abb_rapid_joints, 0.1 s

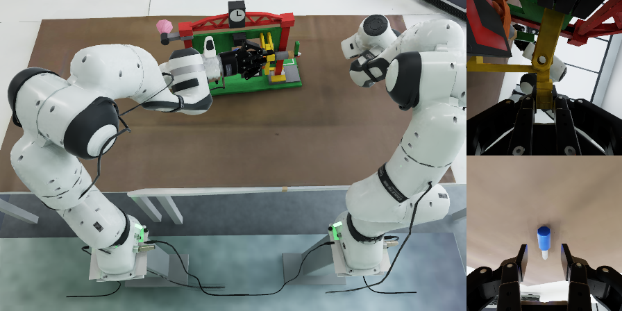R joints -3 19 -8 -123 -42 167 -117, 661 -508 50, 42 -26 -87, 53 85 0, 42. L joints -49 5 8 -127 -130 125 39, 479 -105 263, 25 -97 -4, 27 3 96, 21. Camera -249 16 1089, 42 0 -91, -2 -100 -1
T_ROB_R: MoveAbsJ [-2.5,18.7,-8.0,-123.3,-42.3,166.8,-117.2], vmax, fine, tool0;
T_ROB_R: g_MoveTo 42.3;
T_ROB_L: MoveAbsJ [-48.6,5.5,8.4,-127.4,-129.6,125.1,39.4], vmax, fine, tool0;
T_ROB_L: g_MoveTo 20.8;

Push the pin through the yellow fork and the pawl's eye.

T_ROB_R: MoveAbsJ [-2.5,21.7,-8.7,-121.3,-43.0,168.2,-116.5], vmax, fine, tool0;
T_ROB_R: g_MoveTo 42.8;
T_ROB_L: MoveAbsJ [-49.0,5.5,8.8,-127.4,-129.6,125.1,39.4], vmax, fine, tool0;
T_ROB_L: g_MoveTo 0.0;
